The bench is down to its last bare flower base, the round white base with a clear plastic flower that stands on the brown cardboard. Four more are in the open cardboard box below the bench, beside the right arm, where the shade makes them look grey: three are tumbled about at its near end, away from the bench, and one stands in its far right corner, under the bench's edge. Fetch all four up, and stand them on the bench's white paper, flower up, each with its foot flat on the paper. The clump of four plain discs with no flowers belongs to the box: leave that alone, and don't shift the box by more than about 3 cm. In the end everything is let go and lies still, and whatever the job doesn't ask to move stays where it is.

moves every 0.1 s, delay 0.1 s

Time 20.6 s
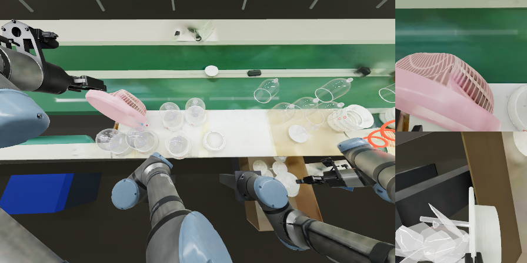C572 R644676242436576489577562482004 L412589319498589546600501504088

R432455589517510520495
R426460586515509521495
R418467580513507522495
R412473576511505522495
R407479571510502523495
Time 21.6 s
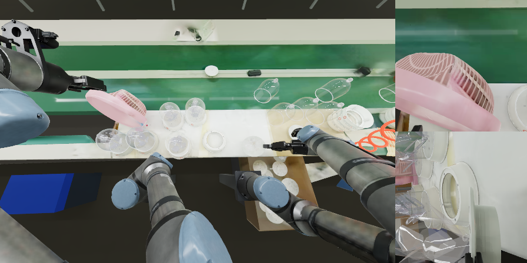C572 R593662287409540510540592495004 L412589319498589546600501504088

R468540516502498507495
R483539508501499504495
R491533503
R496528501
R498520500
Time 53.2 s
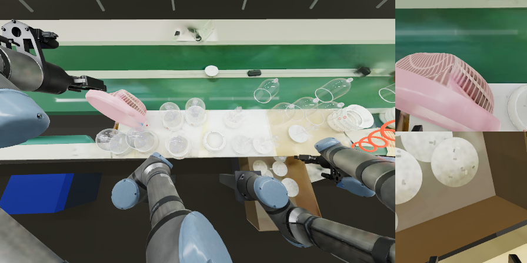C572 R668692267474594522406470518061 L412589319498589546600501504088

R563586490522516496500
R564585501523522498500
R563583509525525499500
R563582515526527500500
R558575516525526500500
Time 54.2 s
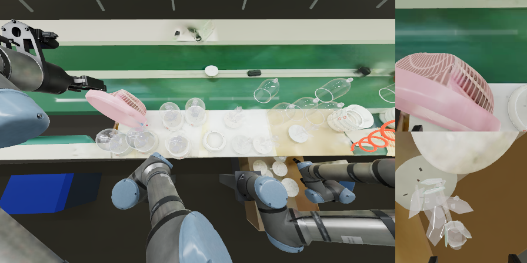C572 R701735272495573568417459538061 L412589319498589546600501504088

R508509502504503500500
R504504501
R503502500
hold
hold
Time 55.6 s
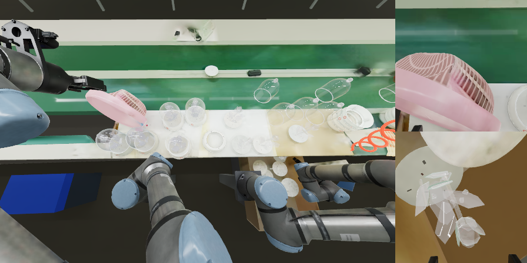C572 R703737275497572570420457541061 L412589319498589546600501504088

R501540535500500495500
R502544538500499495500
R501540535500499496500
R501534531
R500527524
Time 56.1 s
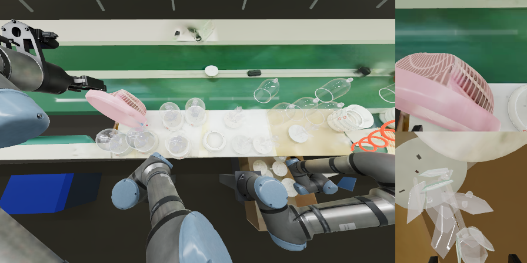C572 R703749285500572570418460542061 L412589319498589546600501504088

R500521519
R500515514500500500460
R500511511500500500460
R500507507500500500460
R500504505
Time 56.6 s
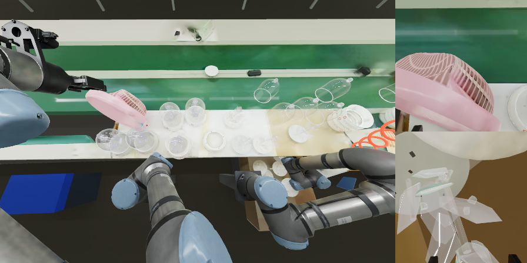C572 R703754289501572570418460542051 L412589319498589546600501504088

R500502503500500500460
R500501502500500500464
R499501501500500500464
R499501501500500500464
hold
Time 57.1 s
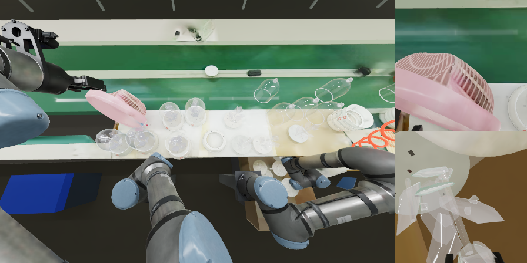C572 R704754290501572570418460542036 L412589319498589546600501504088

hold
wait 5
R495492495500501502490
R492482491500501503490
R487468483503504510490
R485454476507506515490
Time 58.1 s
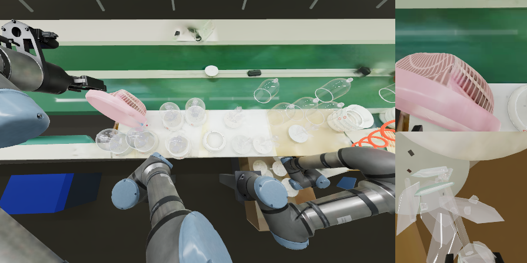C572 R702753289500572570419459542036 L412589319498589546600501504088

R487438475512499508490
R488425477517492500490
R489420477519488493490
R489418478520487489490
R484418467515490489490
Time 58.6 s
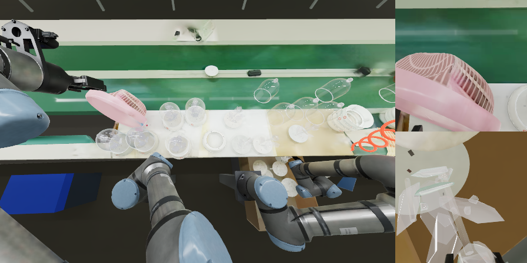C572 R698733282493561579419450531036 L412589319498589546600501504088

R478417457510492491490
R474425452503496494490
R471433451497498497490
R473447459494499499490
R476459468493499501490
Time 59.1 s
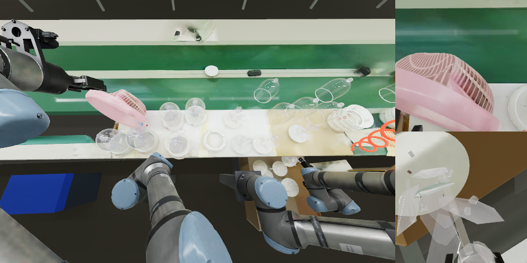C572 R693712271492556582414454523036 L412589319498589546600501504088

R483473479494500501490
R489483487496500501490
R494490493
R497494496
R498497498
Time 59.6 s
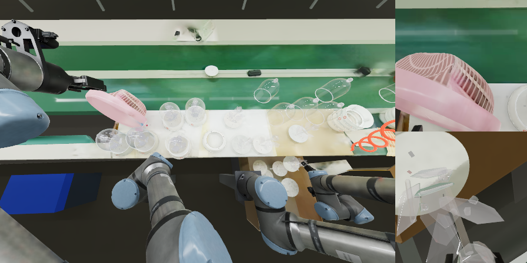C572 R688704264491561579415455525036 L412589319498589546600501504088

R499498498
hold
hold
hold
hold
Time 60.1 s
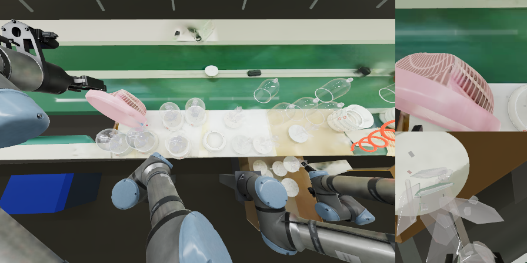C572 R688704264491561579415455526036 L412589319498589546600501504088

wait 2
R495492498497499500490
R490485496494499500490
R480469491489497500490
R471457488485496500490
R462445486482496501490
R456438486480495501490
R451432489481495500490
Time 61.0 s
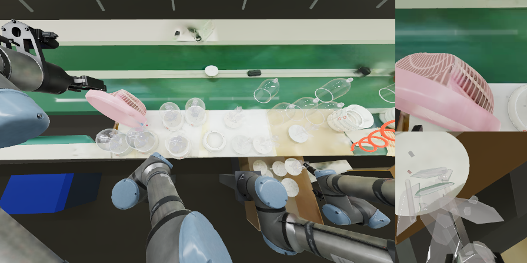C572 R681692260489571570414459529036 L412589319498589546600501504088

R448429492482494499490
R445426497485493497490
R443424501487491496490
R440420510491486493490
R438418517495482490490
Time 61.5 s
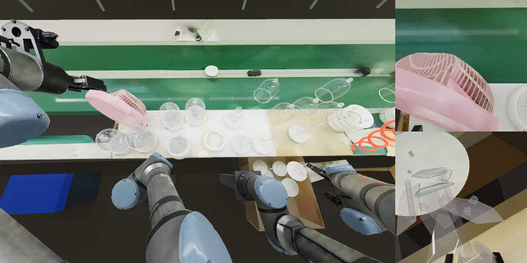C572 R666669259487582556410466529036 L412589319498589546600501504088

R436417528501476486490
R435417537506470482490
R434419546511464479490
R434421552515460477490
R436426556519457475490
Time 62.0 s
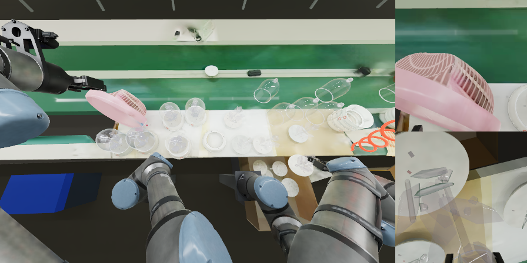C572 R647645269485582555402482500036 L412589319498589546600501504088

R439431558521455475490
R439439562523454476490
R439446566524453478490
R434456573522457488490
R429465578519460497490
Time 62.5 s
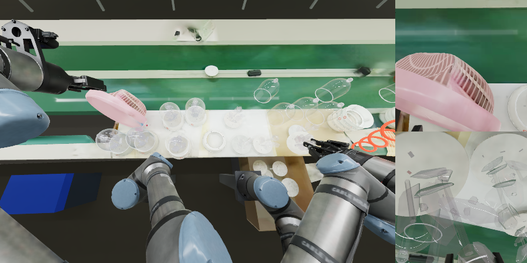C572 R628626287475573564412510454036 L412589319498589546600501504088

R427481583509471512490
R426496587498480524490
R441517588485493529490
R455535588474504531490
R472553579467514528490
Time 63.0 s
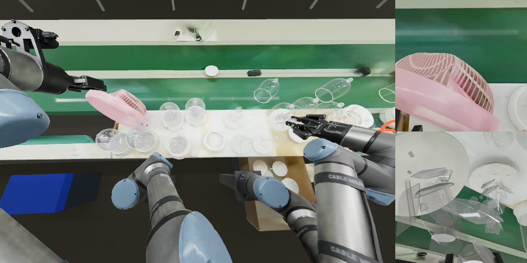C572 R609623309451565558424500435036 L412589319498589546600501504088

R486565571462521525490
R494572553467520518490
R498575537474517512490
R500565523484512507490
R500556512491507504490
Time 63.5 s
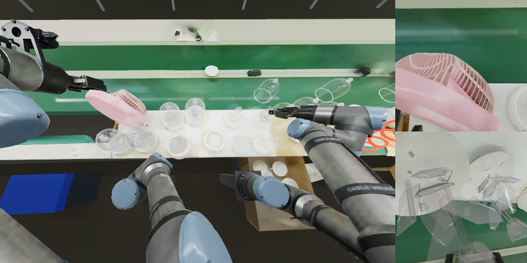C572 R604644329444570544418461458036 L412589319498589546600501504088

R499544505495504502490
R499534502497502501490
R499523501
R499515500
R500508500500500500526
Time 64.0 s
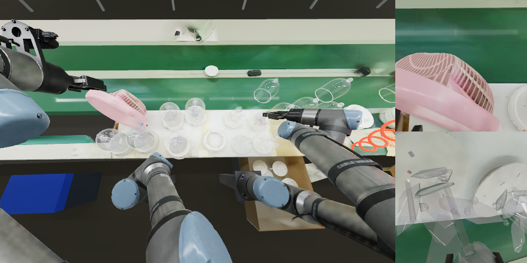C572 R604654330445571543417458462036 L412589319498589546600501504088

R500504500500500500526
R500502500500500500526
R500501500500500500526
R500501499500500500524
R500500499500500500509
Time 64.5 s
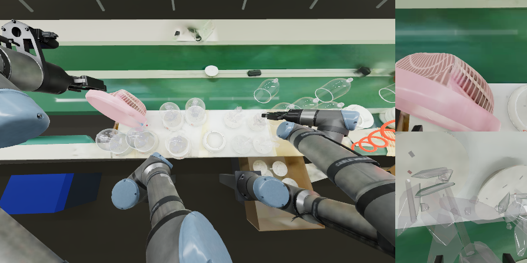C572 R604656330445571543417458462062 L412589319498589546600501504088

hold
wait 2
R503493498
R507487495
R514474489
R520462485
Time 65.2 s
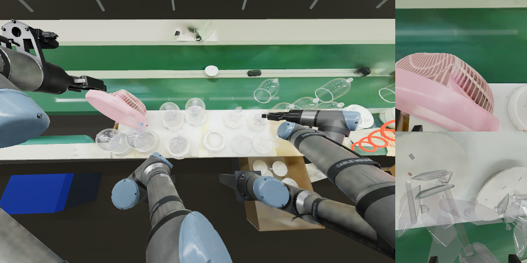C572 R605654329445571543417458462062 L412589319498589546600501504088

R524455482
R526451480
R523456482
R519462485
R513473489
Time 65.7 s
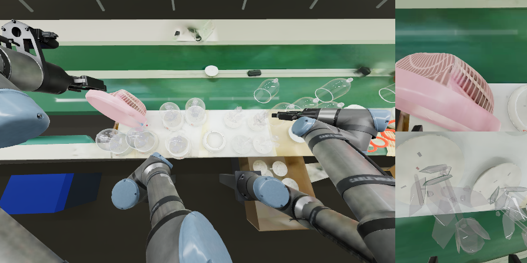C572 R612642324445571543417458462062 L412589319498589546600501504088

R508483494
R504490497
R502494499
R501496500
R501498501
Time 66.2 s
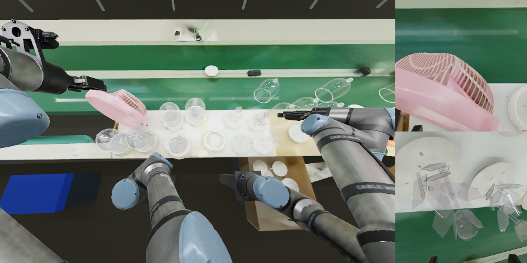C572 R614638322445571543417458462062 L412589319498589546600501504088

hold
hold
hold
hold
hold
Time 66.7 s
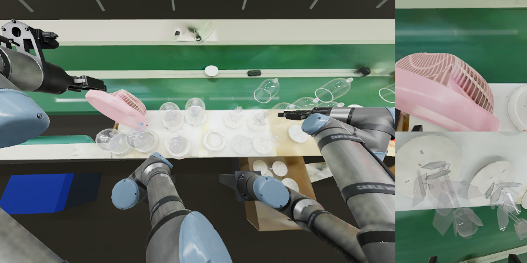C572 R615637322445571543417458462062 L412589319498589546600501504088

hold
hold
hold
hold
hold
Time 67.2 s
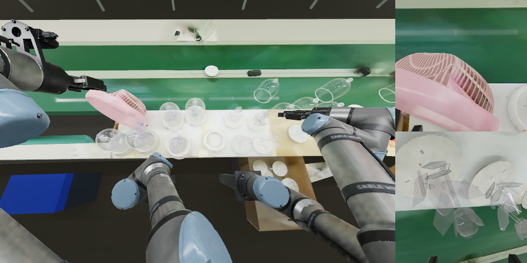C572 R615637322445571543417458462062 L412589319498589546600501504088

hold
hold
hold
hold
hold
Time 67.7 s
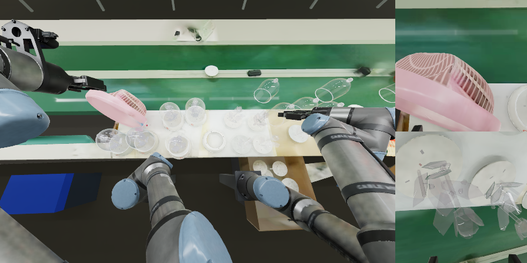C572 R615637322445571543417458462062 L412589319498589546600501504088

done
